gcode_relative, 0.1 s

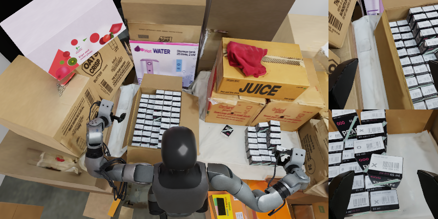R 126 -501 150, 80 -17 -57, -22 -98 -2, 70. L 289 288 263, 75 -29 -60, -35 -94 2, 82. Camera -139 45 1077, 47 2 -88, 1 -100 -2

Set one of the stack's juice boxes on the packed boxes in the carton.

T1 G91 G1 X4.8 Y-1.2 Z-9.8 A-0.1 B0.1 C-0.5 S70.5
